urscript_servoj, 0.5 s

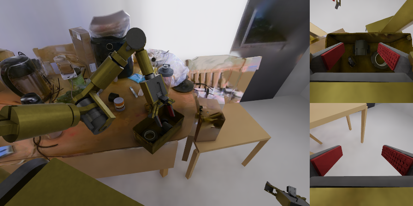R joints -102 91 -104 100 -21 -45 -159, 553 -435 -235, 72 -4 -69, -2 -100 4, 83. L joints -145 -92 119 -81 -60 115 55, 473 153 85, -18 -46 -87, -93 36 0, 76. Torso joints 54. Base. Head 24 42. Camera 53 23 578, 68 30 -66, 41 -91 0
servoj([-1.7789, 1.5813, -1.8195, 1.7440, -0.3617, -0.7830, -2.7690]) # right
rq_move(0) # right
servoj([-2.5221, -1.6118, 2.0841, -1.4191, -1.0535, 2.0117, 0.9584]) # left
rq_move(22) # left
set_torso([0.054])
set_base([0.000, 0.000, 0.0000])
set_head([0.4137, 0.7312])

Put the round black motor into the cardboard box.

servoj([-2.5710, -1.6206, 2.0701, -1.4028, -1.0785, 2.0397, 0.9346]) # left
rq_move(23) # left
set_base([0.000, 0.000, 0.0007])
set_head([0.4126, 0.7308])
